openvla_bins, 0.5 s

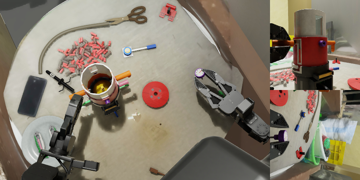R 220 -50 934, -63 -67 39, 73 -68 0, 32. L -174 28 864, 29 -93 22, -2 23 97, 16. Camera 1005, 0 -22 -98

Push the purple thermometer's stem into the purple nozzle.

81 153 110 174 109 77 0 128 128 128 128 128 128 0
